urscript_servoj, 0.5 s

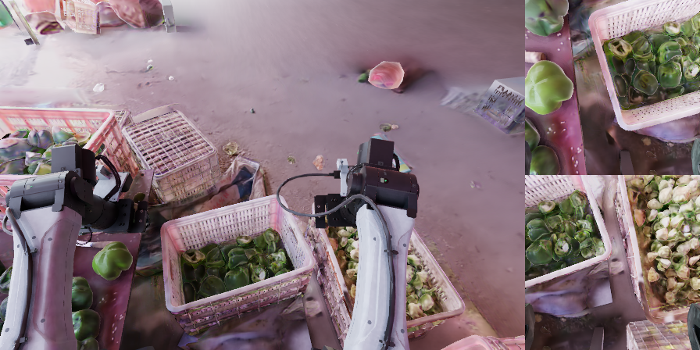R joints -14 78 99 -84 -5 -12, 276 -246 675, 46 -2 -89, -1 -100 1, 98. L joints 16 76 94 -83 5 12, 267 254 659, 43 3 -90, 5 -100 0, 98. Camera -81 -64 1168, 70 0 -71, 1 -100 0
servoj([-0.2398, 1.3586, 1.7233, -1.4689, -0.0926, -0.2147]) # right
rq_move(0) # right
servoj([0.2847, 1.3311, 1.6411, -1.4497, 0.0934, 0.2087]) # left
rq_move(0) # left

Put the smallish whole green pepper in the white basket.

servoj([0.5163, 1.2623, 1.5059, -1.4749, 0.1192, 0.1984]) # left
